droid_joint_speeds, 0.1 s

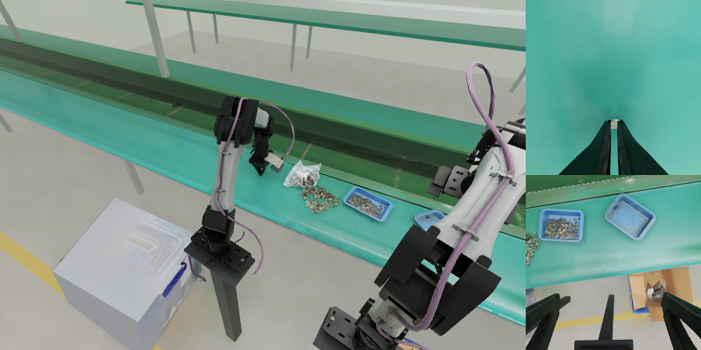R joints -14 74 91 -80 -7 -11, 271 -275 307, 48 1 -88, -2 -100 -2, 90. L joints 16 123 86 -54 0 96, 377 337 17, -2 0 -100, -99 -17 2, 5. Camera -301 -134 736, 62 42 -67, 57 -82 0

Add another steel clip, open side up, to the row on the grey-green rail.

[0.00, 0.00, 0.00, 0.00, 0.00, 0.00, 0.00, 0.01, -0.12, 0.21, -0.18, 0.01, -0.22, 0.98]
